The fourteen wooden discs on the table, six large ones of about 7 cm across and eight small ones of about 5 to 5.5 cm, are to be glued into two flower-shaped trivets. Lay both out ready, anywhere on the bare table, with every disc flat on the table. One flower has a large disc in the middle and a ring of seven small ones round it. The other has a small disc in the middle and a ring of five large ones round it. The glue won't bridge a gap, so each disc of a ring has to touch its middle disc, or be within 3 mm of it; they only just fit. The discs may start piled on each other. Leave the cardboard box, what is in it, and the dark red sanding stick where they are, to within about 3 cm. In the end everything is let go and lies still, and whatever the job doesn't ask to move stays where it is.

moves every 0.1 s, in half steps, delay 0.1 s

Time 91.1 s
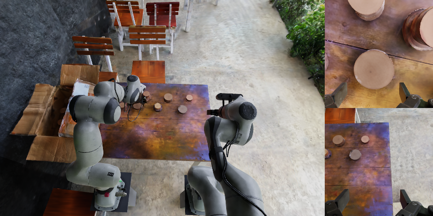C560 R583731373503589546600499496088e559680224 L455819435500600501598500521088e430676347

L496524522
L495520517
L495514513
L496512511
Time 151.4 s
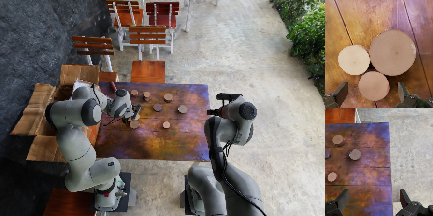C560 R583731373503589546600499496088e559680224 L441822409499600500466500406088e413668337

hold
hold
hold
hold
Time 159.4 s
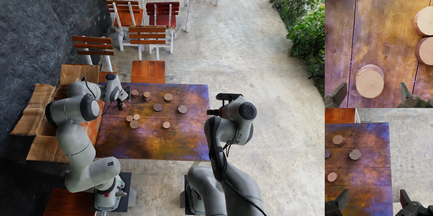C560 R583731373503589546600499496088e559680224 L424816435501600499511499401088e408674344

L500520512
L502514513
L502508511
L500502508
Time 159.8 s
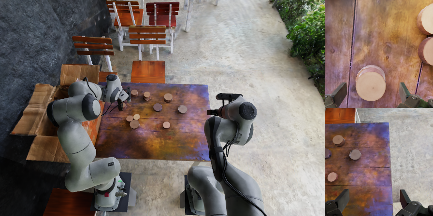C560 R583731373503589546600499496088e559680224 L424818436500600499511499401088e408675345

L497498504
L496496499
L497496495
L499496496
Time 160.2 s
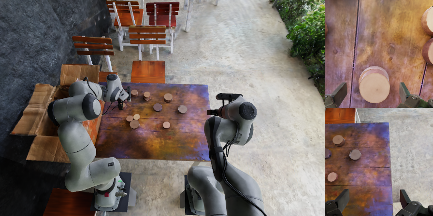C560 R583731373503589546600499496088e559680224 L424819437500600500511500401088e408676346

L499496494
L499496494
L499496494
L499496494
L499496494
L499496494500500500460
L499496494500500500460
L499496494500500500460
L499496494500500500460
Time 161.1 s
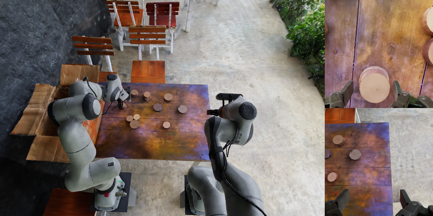C560 R583731373503589546600499496088e559680224 L424819437500600500511500401063e408676346

L499496494500500500460
L499496494500500500460
L499496496500500500460
L499496496500500500460
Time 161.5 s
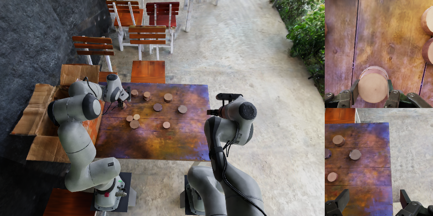C560 R583731373503589546600499496088e559680224 L424818437500600500511500401049e408676346

hold
hold
hold
hold
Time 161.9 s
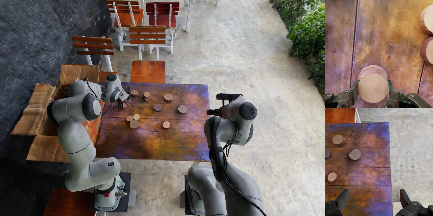C560 R583731373503589546600499496088e559680224 L424818436500600500511500401049e408676346

L502488500
L504476501
L505462483500494500490
L507450463498486500490
L513462433498478500490
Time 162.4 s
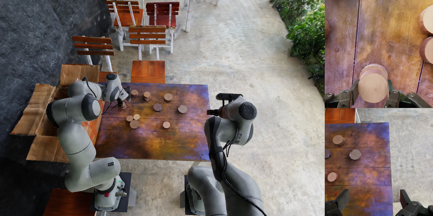C560 R583731373503589546600499496088e559680224 L424815436499600500512500401049e408674344

L517474410498474500490
L520488396498470498490
L517494422500478498490
L517498424503478496490
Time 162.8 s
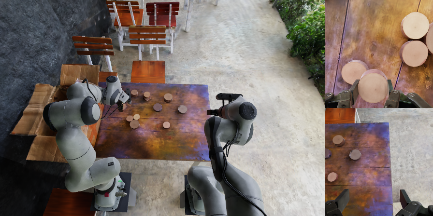C560 R583731373503589546600499496088e559680224 L425812425498600498523499403049e411668337

L518498426505474497490
L522500417505472497490
L519498430505476497490
L522496427505476497490
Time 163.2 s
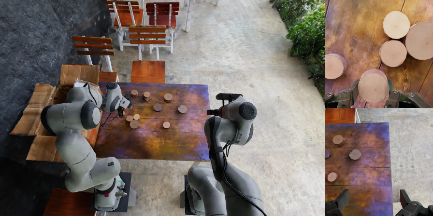C560 R583731373503589546600499496088e559680224 L427813412499600498534498406049e414664331

L522494427504474499490
L523494423504472499490
L521494441506478499490
L520504457506482499490
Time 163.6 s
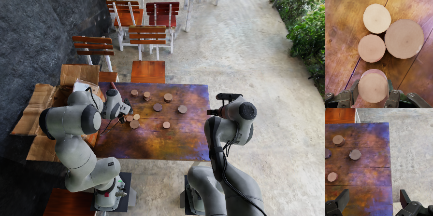C560 R583731373503589546600499496088e559680224 L428814400499600497545498411049e416661325

L519514473506484499490
L520522481505486497490
L516520493505490497490
L515520507504494499490
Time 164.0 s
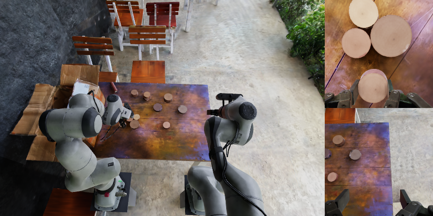C560 R583731373503589546600499496088e559680224 L430817393499600497552498414049e418659322

L515522517504496499490
L518524524
L521528526
L519526526
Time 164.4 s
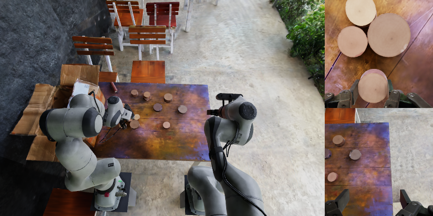C560 R583731373503589546600499496088e559680224 L430818392498600498553499415049e418659323

L521526528
L522526533
L524524535
L522522537
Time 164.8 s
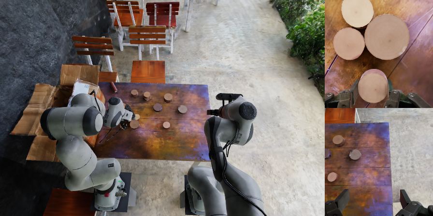C560 R583731373503589546600499496088e559680224 L432819391499600498554499416049e418660324

L518518536
L514516533
L512516533
L511516530
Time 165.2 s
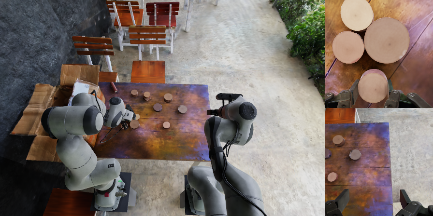C560 R583731373503589546600499496088e559680224 L433820392499600498554499416049e418661326

L512516531
L511516527
L509514518
L506508509
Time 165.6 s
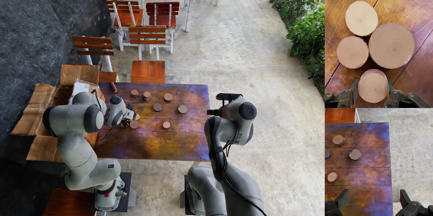C560 R583731373503589546600499496088e559680224 L434821395500600499554500416049e418662328

hold
L498496500
L496492497
L496492497
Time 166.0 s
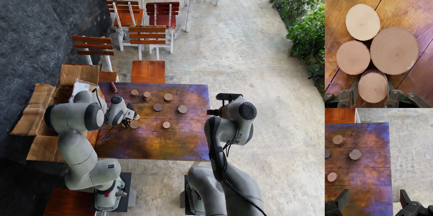C560 R583731373503589546600499496088e559680224 L434823396500600499554499416049e417663330

L496492497
L496492497
L496492497
L496492497
L496492497
L497492495
L497494495
L497496493
L498498491
L498500491
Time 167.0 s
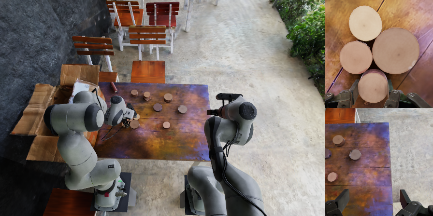C560 R583731373503589546600499496088e559680224 L434822397500600500554500416049e417663330

L499500494
hold
hold
hold
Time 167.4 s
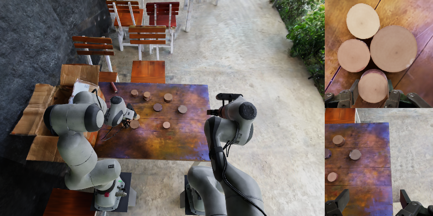C560 R583731373503589546600499496088e559680224 L434822396500600499554500416049e418663329

hold
L504500503
L506500503
L507500505
L511500508
L511500508
L511500508
L511500508
L511500508
L509500508
L507500507
L503502505
hold
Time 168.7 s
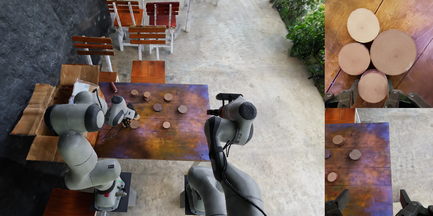C560 R583731373503589546600499496088e559680224 L435821397500600500553500415049e418663329

hold
L500504500
L500504498
L500504500
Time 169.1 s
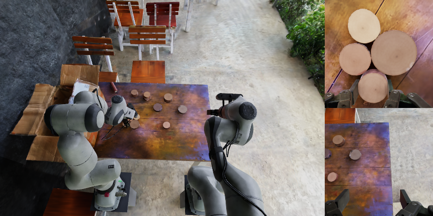C560 R583731373503589546600499496088e559680224 L435821397500600499553500415049e418663329

L500504500
L500504500
L500504500
L500504500
L500504500500500500539
L500504500500500500539
L500504500500500500539
L500504500500500500530
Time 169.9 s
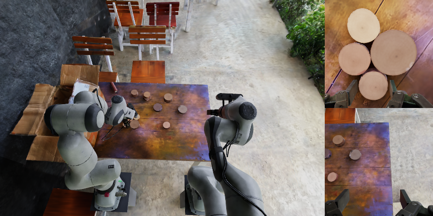C560 R583731373503589546600499496088e559680224 L435821396500600499553500415064e418663329

L500502502500500500519
L500502502502500500507
hold
hold
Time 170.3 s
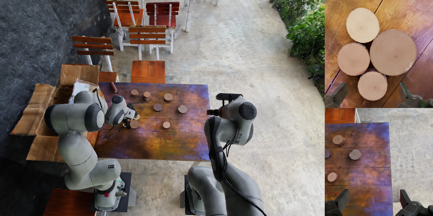C560 R583731373503589546600499496088e559680224 L435822396500600499554499416088e418663330

hold
hold
hold
hold
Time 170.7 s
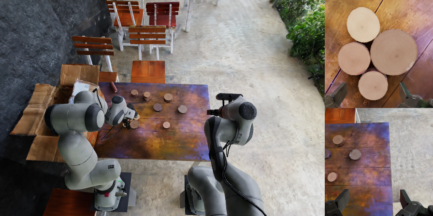C560 R583731373503589546600499496088e559680224 L435822397499600499554500416088e418663330

hold
L500488500
L500474500
L493456513500494498500
L487438524500488498500
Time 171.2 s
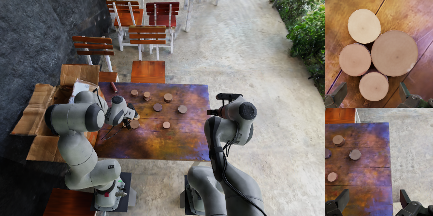C560 R583731373503589546600499496088e559680224 L435822397500600500554500416088e418663330

L473444546498480500500
L458454561498476502500
L454470573496470501500
L463484554496476499500
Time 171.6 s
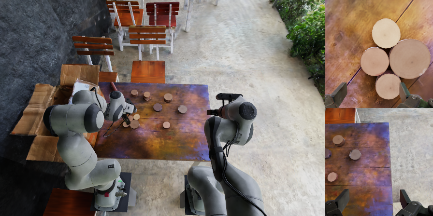C560 R583731373503589546600499496088e559680224 L432816405500600502562502421088e418662329

L467498557494474497500
L470510560494472497500
L469514565494470497500
L473514566494474497500
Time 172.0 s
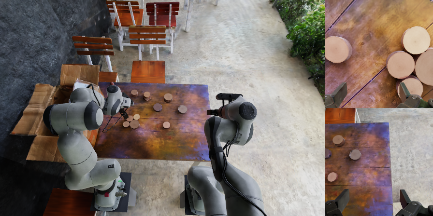C560 R583731373503589546600499496088e559680224 L426815414499600502571503430088e416664332

L479512559493478497500
L485508548493482497500
L491504539494484497500
L494502529494486497500
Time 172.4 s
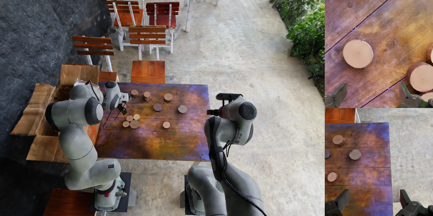C560 R583731373503589546600499496088e559680224 L422817423499600502578502438088e414668338

L496500522494488497500
L499498516494490497500
L499496516494490497500
L499496514494490497500
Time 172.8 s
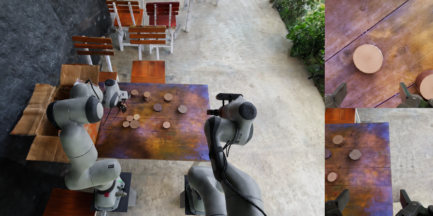C560 R583731373503589546600499496088e559680224 L420818427499600502581502442088e413670340

L499496514494490497500
L502496511494492497500
L505496505494494497500
L506496499495496495500
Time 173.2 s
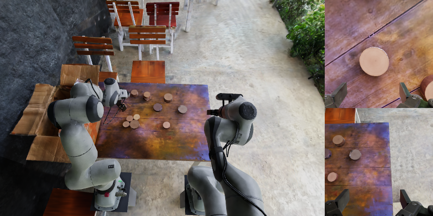C560 R583731373503589546600499496088e559680224 L419818430498600502583503444088e413671342

L507496497495496495500
L507494495494498497500
L507494497494498497500
L507494497
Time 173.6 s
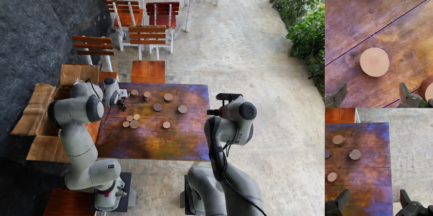C560 R583731373503589546600499496088e559680224 L419818430499600501584502445088e413671342

L506496499
L502498498
hold
hold
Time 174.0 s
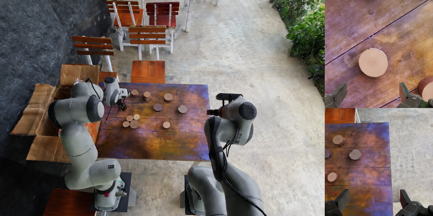C560 R583731373503589546600499496088e559680224 L420817430500600499584500446088e413671342

hold
hold
hold
L508506514
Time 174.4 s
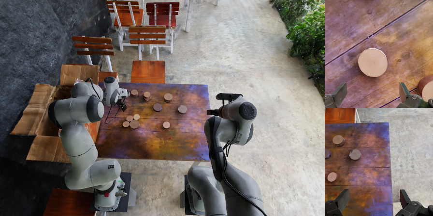C560 R583731373503589546600499496088e559680224 L420817430500600499584500445088e413672342

L514510525
L517514530
L521520530
L519522528
L516522525
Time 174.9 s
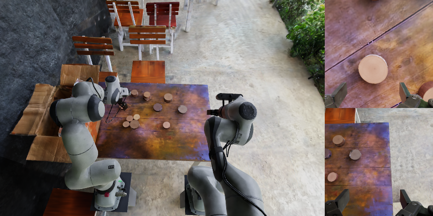C560 R583731373503589546600499496088e559680224 L422818433500600499583500445088e413673344

L512520523
L507516518
L505516515
L505516515
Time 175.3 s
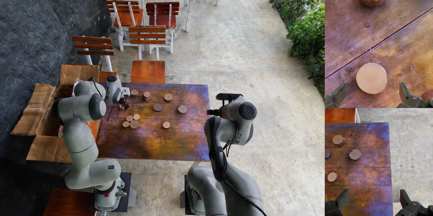C560 R583731373503589546600499496088e559680224 L424821435501600499583499444088e414676347

L505516515
L502512513
L500510510
L497506507
